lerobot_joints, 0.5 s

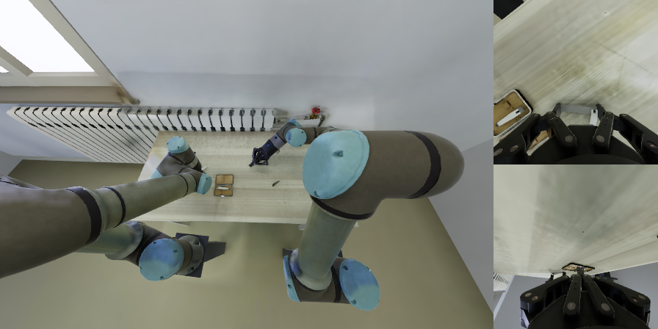R joints 93 -58 101 -97 -46 -136, 457 45 67, -47 67 -58, -82 -58 0, 0. L joints 75 -84 139 -146 -91 17, 386 334 14, 0 0 -100, 53 85 0, 77. Camera 79 9 770, 47 8 -88, 9 -99 -4
{"right_j1.pos": 93.4, "right_j2.pos": -58.3, "right_j3.pos": 100.8, "right_j4.pos": -96.6, "right_j5.pos": -45.6, "right_j6.pos": -135.9, "right_grip.pos": 0, "left_j1.pos": 74.7, "left_j2.pos": -83.7, "left_j3.pos": 139.5, "left_j4.pos": -146.1, "left_j5.pos": -90.7, "left_j6.pos": 16.9, "left_grip.pos": 88}

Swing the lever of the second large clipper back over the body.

{"right_j1.pos": 103.3, "right_j2.pos": -51.1, "right_j3.pos": 93.1, "right_j4.pos": -105.2, "right_j5.pos": -40.3, "right_j6.pos": -123.6, "right_grip.pos": 0, "left_j1.pos": 60.5, "left_j2.pos": -87.5, "left_j3.pos": 137.2, "left_j4.pos": -140.1, "left_j5.pos": -90.5, "left_j6.pos": 22.8, "left_grip.pos": 75}
